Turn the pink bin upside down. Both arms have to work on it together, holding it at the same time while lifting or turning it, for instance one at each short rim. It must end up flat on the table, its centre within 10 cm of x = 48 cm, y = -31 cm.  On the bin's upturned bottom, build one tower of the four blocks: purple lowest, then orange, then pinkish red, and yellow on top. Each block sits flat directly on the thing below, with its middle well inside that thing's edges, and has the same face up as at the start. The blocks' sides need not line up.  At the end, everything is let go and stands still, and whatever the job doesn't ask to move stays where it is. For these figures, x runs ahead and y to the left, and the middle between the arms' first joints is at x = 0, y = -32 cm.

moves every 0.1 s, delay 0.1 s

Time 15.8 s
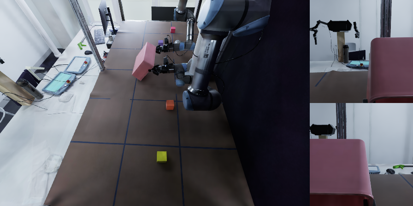C555 R491693553401516504504499600006 L486693475402517508509502600006

R509505499 L507504500
R505503499 L504503500
R503503500 L503502500
R503502500 L503501501
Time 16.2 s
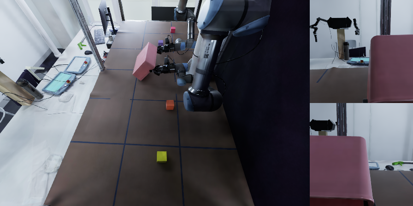C555 R492693553402518504504497600005 L487694475402519508508503600006

R502502500 L502501501
R502502500 L502501501
R502502500
R502501499
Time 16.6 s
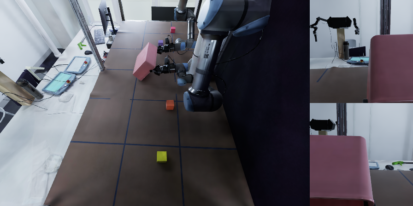C555 R492694553402518504504497600005 L488694475402519508509503600006

R502501499
R502501499
R502501499
R502501499
R502501499
R502501499
R502501499500500500517 L499500500500500500516
R502501499500500500517 L499500500500500500516
R506505499499500498517 L504504500501500499516
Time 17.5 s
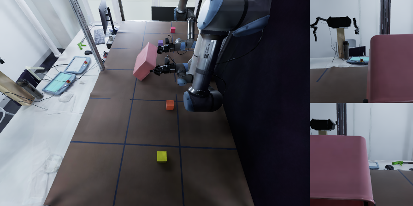C555 R492694553402518504504497600005 L488694475402519508509503600006

R511509498499500497517 L509508500501500497516
R521519498498499494511 L519517499501500494506
R531528497498499491500 L528526499501500491500
R537536497498499488500 L534535498501500488500
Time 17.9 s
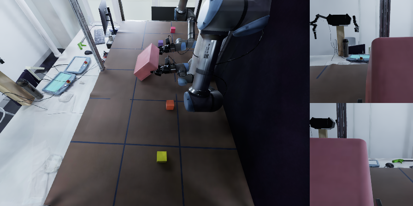C555 R495696552402521504504498600022 L491697476403523508509502600022

R541542497498499486500 L538540498501500487500
R541546498499500485500 L539544497500500486500
R541548499499500484500 L538546497499500485500
R538548499499500483500 L536547496499500484500
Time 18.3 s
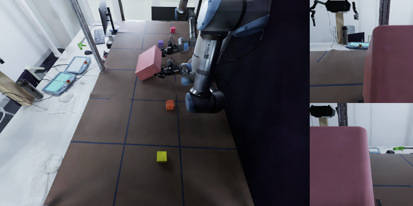C555 R505707551405532503503500600022 L501707475406534509509500600022

R536548500500500483500 L533547496499500484500
R533546500500500482500 L531545496499500483500
R532545500500500482500 L529544496498500483500
R533537500500500481500 L530536497498500482500
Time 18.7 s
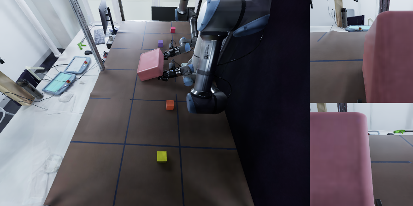C555 R513718551411546503503500600022 L509718474412547508510500600022

R535531500500500481500 L532528497498500482500
R538521500500500480500 L535519497498500481500
R540513499500500480500 L537511497498500481500
R542507499500500480500 L539505497498500481500
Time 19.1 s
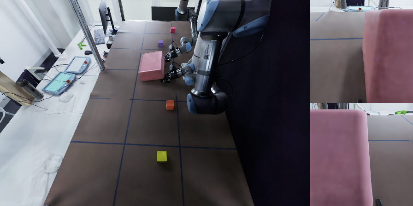C555 R521725551420559503503500600022 L517725474420560507510500600022

R543503499499500480500 L540502497498500480500
R542492503499500479500 L539491493498499480504
R541483507499501478500 L537482490499498479500
R539469512499502478510 L534468484499498478511
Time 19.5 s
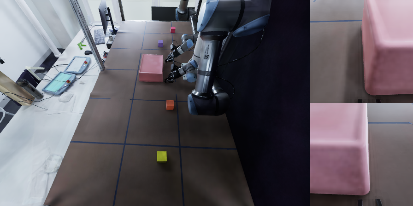C555 R530724551431572502503500600022 L527724473432573506509501600022

R537458517499503477510 L531457480499497478510
R531458517500503480513 L525457480499497481510
R525461517500502483513 L519460482499497484509
R517472513500502488507 L512472487499498489500
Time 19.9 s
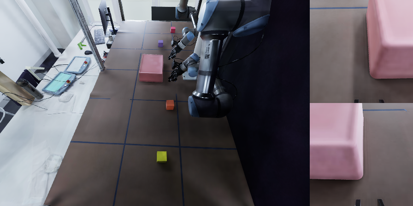C555 R539715554445583503505500600032 L534715468446584504507500600032

R511482509500501492500 L507482491499499493500
R506490506500500496500 L503490495499499496500
R504495503 L500495497
R502498502 L498498499
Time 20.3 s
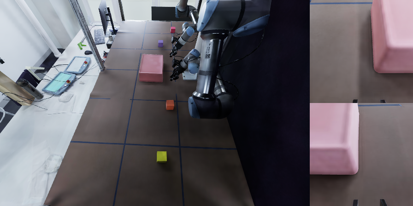C555 R541711556450587503506500600035 L537711466451587502506501600035

R501499502 L498499500
L498499500
L498499501
hold
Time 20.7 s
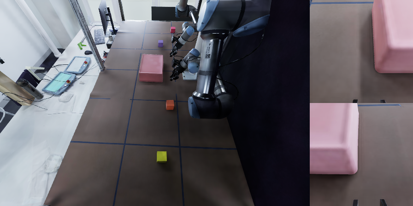C555 R541711556450587503506500600035 L536711466451587502506501600035

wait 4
R499496504500500499500 L501497495
R498492509500500498500 L501493490500500498500
R496480523500500495508 L503482476500500496508
R492470536500500493508 L504472464500499493508
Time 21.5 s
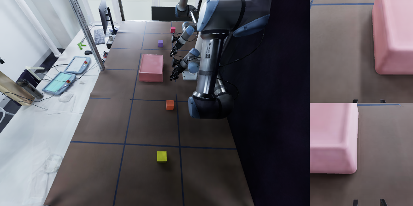C555 R541710557451587503506500600035 L536709465451587502506501600035

R489461552500500490517 L505464447500499490517
R487456565499500488517 L506459435500498487517
R485461576499500486519 L507464424500498485518
R484469583499500484516 L507470417500497482517
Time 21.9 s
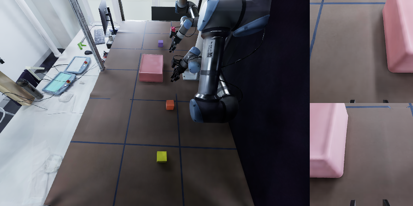C555 R539701571459591503506499600048 L537701452459591502505500600051

R484481590499499483518 L508483411500497480519
R483492594499499482514 L509493406500496478517
R483499597499499482517 L510501403500496477520
R483504599499499482515 L510506402500496477518
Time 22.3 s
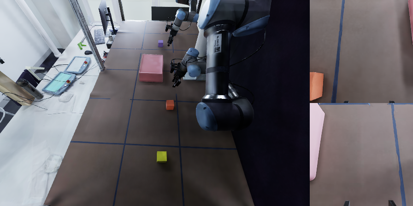C555 R535697592473596502505499600063 L538698430475597500502500600068

R482507601499499482517 L510507407500497478516
R482508601499500482515 L509508413500497480516
R483508595498500483515 L508507430500497484510
R485508589498500484512 L507505445500498487509
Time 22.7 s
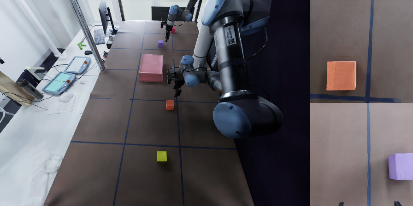C555 R530699616487599502504499600077 L540700409492600500499500600084

R488506572499500487510 L505503463500498491500
R491505556499500489507 L503502478500499495500
R494503537499500493500 L502501487500499497500
R496502522499500496500 L501501493
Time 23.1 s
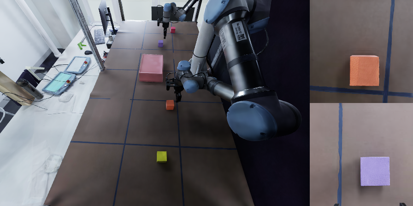C555 R528700633498600500504500600086 L541700400499600500498500600087

R498501513 L501501496
R499500507 L501500498
R499500504
R499500502
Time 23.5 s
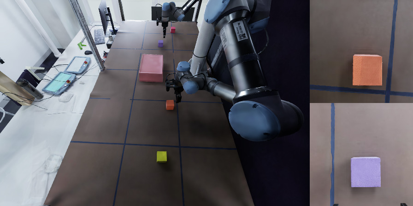C555 R527701635500600500504500600087 L541701399500600500497500600087

hold
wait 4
R497505499 L496505501
R493510498 L492510501
R485522497500499500500 L483523501500501500500
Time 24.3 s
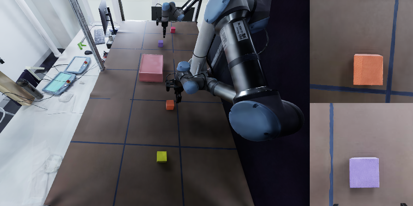C555 R527701636500600500504500600087 L541701399500600500497500600087

R478533496 L474534502
R476541496 L472542502
R477546496 L473546502
R482547497 L478547502
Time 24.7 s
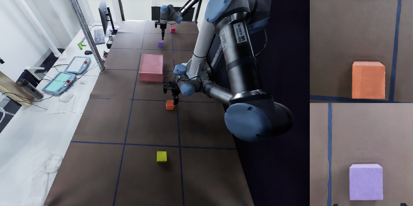C555 R522709635500600500503500600087 L535709400500600499498501600087

R486547498 L483547501
R491539498 L488540501
R494532499 L492533501
R496522499500499500460 L495522501501501500460
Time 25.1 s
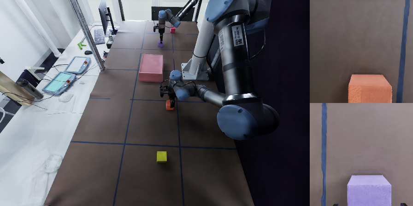C555 R518720635500600500503500600087 L531720400500600499498501600087

R498513499501499500460 L497514501501501500460
R499507499500499500460 L499508501501501500460
R500504499 L499504501
R500502499500500500460 L500502501500501500460
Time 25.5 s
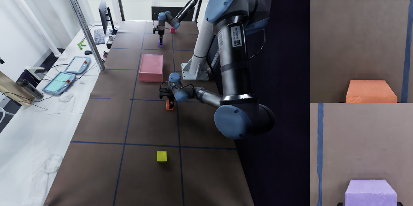C555 R518723635500600500503500600062 L531723400500600500499500600059

R500501499500500500460 L500501501500500500460
R500490499500500500460 L500490501500500500460
R500478499500500500460 L500479501500500500460
R500467499500500500460 L500468501500500500460
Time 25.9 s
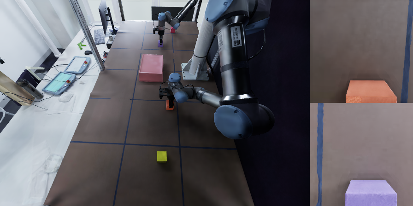C555 R518722635500600500502500600055 L531722400500600500499500600054

R500459500 L500460499
R500467501 L500467499
R500476501 L500476498
R500486501 L500486498
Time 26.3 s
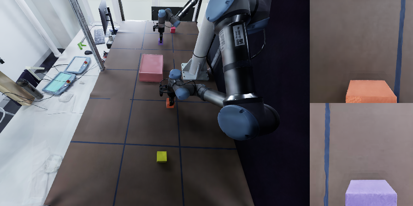C555 R518714634500600500502500600055 L531714400500600500499500600054

R500492501 L500492498
R500495501 L500496499
R500497501 L500497499
L500498499
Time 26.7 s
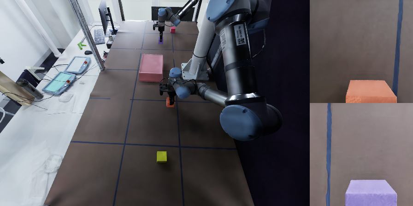C555 R518712635500600500502500600055 L531712400500600500499500600054

hold
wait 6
R499499492 L496497504
R498497484 L493493507
R494491463 L484481517500501500490
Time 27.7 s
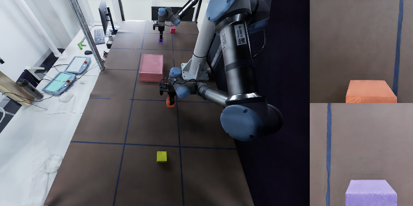C555 R518712634500600500502500600055 L530712400500600500499500600054

R491484445 L475471526
R487478424 L465458537500503500490
R485474410500501500490 L457448544500503500490
R483471401 L452441550500504500490
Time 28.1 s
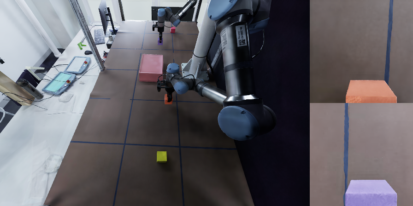C555 R515708620500600500503500600055 L524704407500600500500500600054

R483469396 L449437553500504500490
R483468393 L448435554500504500490
R483468392 L447434555500504500490
R482468392500501500490 L451438551501503500490
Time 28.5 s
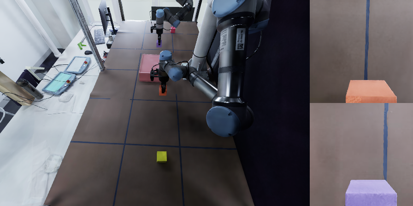C555 R510702595500600500503500600055 L512690419500600499503501600054

R482468392 L454442548501503500490
R482469392 L463453538
R482469392 L471463530
R482473391500501500490 L481476519
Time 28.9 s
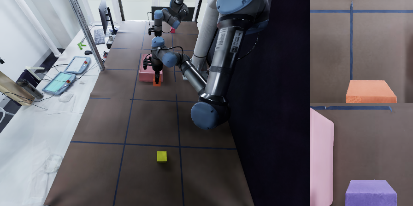C555 R506694569500600500504500600055 L501677430500600500506500600054

R482477391 L489485511
R482485390 L494492506
R482491389500502500490 L497496503
R483496394 L498498501
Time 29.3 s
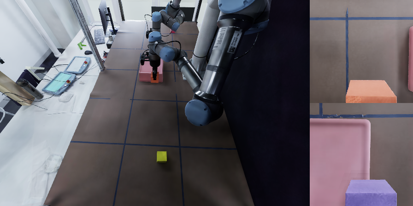C555 R501690543500600500505500600055 L499673433500600500506500600054

R484500399
R487501417
R490501434
R493500456
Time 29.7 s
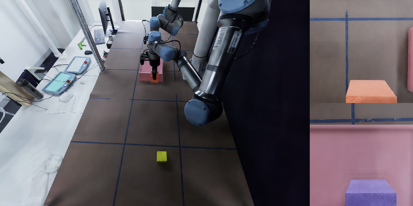C555 R497690520500600500506500600055 L498673433500600500506500600054

R496500473
R498499486
R499499493
R500499497
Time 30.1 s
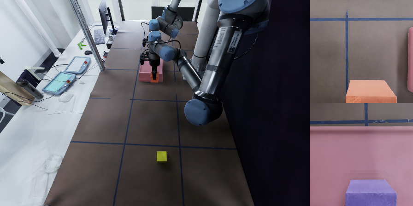C555 R496690514500600500506500600055 L498673433500600500506500600054

hold
hold
hold
hold
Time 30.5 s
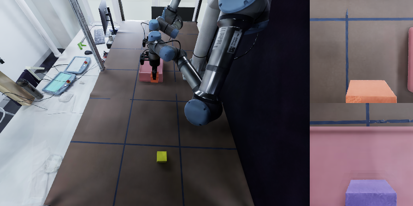C555 R496690513500600500506500600055 L498673433500600500506500600054

hold
R497502500
R493504500
R487509499
R482513499
R482514498
R486516499
R490514499
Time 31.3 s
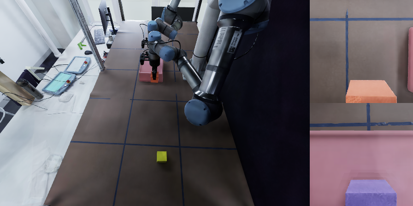C555 R492693513500600500506500600055 L498673433500600500506500600054

R494512500
R496508500
R497505500
R498503500500500500532
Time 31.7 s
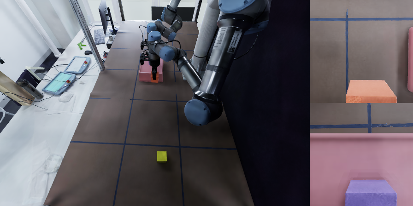C555 R491696513500600500506500600055 L499673433500600500506500600054

R499502501500500500533
R499501501500500500533
R499501501500500500532
R499496501500500500531
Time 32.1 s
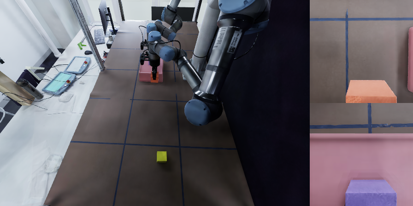C555 R491696513500600500506500600072 L499673433500600500506500600054

R499491501500500500515
R500480503
R500469504
R504460513
